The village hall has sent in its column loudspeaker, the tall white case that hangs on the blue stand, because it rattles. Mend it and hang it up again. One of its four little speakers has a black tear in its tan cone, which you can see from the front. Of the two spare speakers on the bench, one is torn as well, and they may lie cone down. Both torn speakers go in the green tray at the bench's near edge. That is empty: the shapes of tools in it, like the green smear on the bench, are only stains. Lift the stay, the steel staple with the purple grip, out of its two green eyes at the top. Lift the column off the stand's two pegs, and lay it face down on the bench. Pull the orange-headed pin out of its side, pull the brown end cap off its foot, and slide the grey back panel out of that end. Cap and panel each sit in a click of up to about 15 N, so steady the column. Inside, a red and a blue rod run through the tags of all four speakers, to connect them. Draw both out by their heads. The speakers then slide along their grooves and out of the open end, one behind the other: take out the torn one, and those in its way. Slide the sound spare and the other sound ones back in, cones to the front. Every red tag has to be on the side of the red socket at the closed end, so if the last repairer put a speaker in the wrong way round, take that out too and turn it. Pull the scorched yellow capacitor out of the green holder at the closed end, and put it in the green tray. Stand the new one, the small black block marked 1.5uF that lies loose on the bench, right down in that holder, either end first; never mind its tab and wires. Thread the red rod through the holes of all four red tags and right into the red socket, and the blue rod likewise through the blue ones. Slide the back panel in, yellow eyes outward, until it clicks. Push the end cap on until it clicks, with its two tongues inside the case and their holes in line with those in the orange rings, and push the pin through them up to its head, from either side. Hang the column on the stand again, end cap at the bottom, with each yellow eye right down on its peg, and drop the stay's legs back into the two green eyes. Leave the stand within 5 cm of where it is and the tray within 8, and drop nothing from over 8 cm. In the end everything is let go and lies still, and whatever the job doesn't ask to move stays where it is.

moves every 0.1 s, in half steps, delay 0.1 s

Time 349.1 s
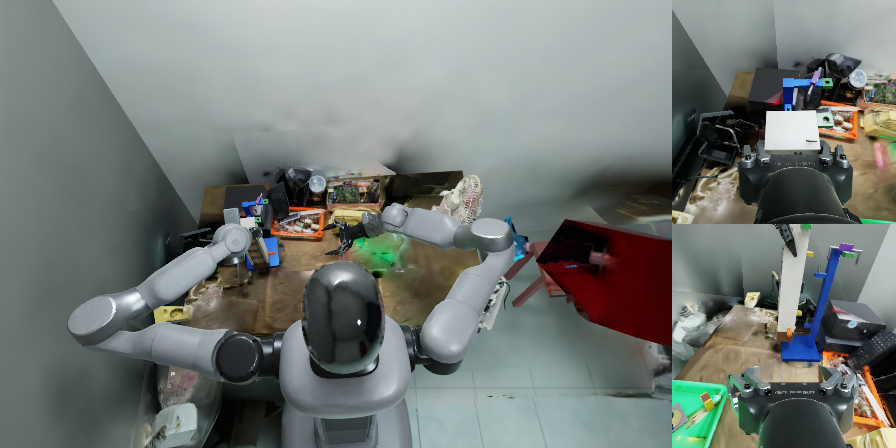C561 R480834419414550498492490599092e605749372 L422802417493583556599500513065e360728315

L493504512
L494504514
L494504510
L495504504
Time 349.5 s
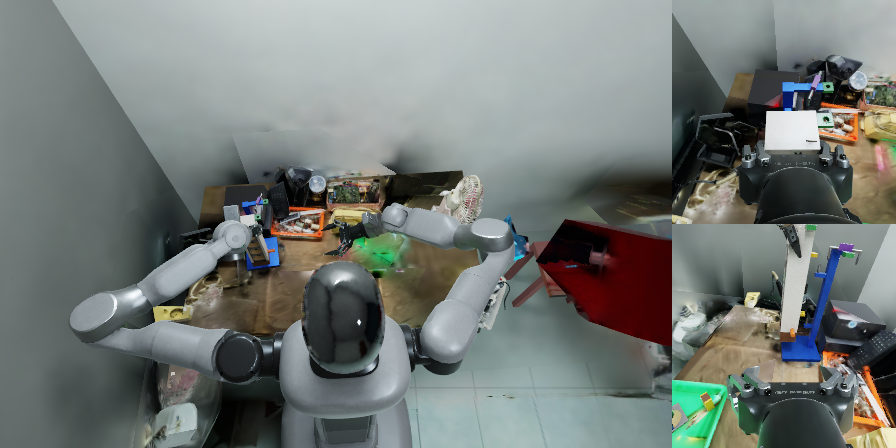C561 R480834419414550498492490599092e605749372 L422802420493583556599500514065e360728316

L496504499
L496504499
L496502499
L496502499
L498502501
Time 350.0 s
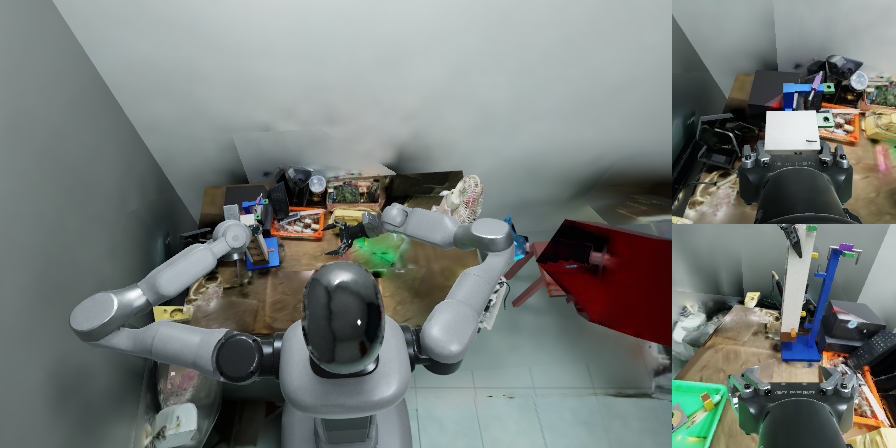C561 R480834419414550498492490599092e605749372 L421802420492583556599500513065e360728317

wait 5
L498502509
L497502519
L497502526
L497502526499498498490
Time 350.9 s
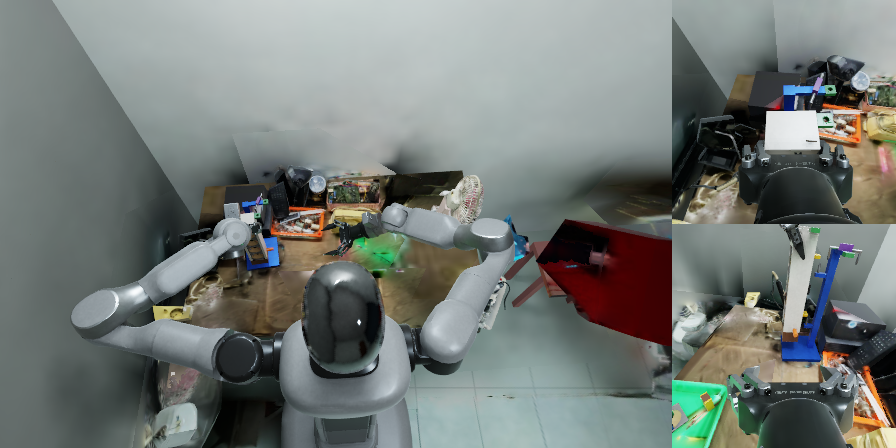C561 R480834419414550498492490599092e605749372 L421802423492583556599501513065e361728318

L496502516
L499506504
L502512499
L502514501
